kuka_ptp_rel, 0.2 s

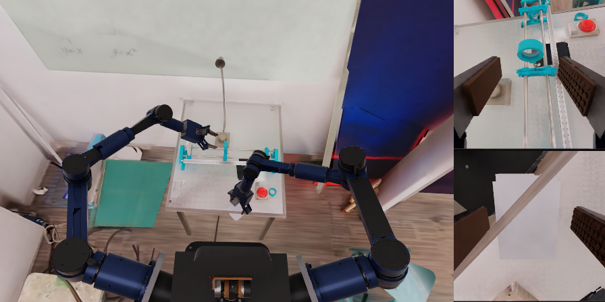R joints -11 81 -64 98 63 -68, 342 -41 37, -11 13 -99, 74 67 0, 74. L joints 3 61 -53 -147 49 81, 607 72 212, 8 -73 -68, -99 4 -16, 56. Camera -89 18 1334, 50 0 -87, 1 -100 1

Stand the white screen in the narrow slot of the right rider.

R: PTP_REL {A1 -2.21, A2 0.79, A3 1.71, A4 -1.22, A5 -1.15, A6 -1.27}
R: GRIP(75.4)
L: GRIP(57.8)
